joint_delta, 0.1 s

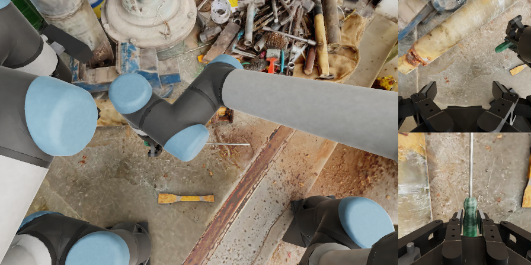R joints -135 -76 107 -120 -91 143, 286 163 129, -1 -2 -100, -99 14 0, 22. L joints -203 -116 116 -89 -89 17, 332 313 306, -1 2 -100, -65 -76 -1, 85. Camera 63 68 767, 35 -4 -94, -13 -99 -1

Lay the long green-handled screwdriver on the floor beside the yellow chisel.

R589492518493498574478
